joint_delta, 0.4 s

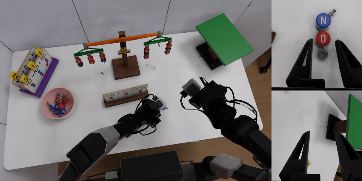R joints 30 77 -69 28 -25 -27, 304 -243 264, 82 -1 -57, 39 -71 58, 37. L joints -58 128 -79 1 -1 3, 272 -107 29, 31 -56 -77, -87 -49 0, 38. Camera 84 16 944, 32 -5 -95, -15 -99 0

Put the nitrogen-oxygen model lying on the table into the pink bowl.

R500500500500500500501 L500526487492499500462
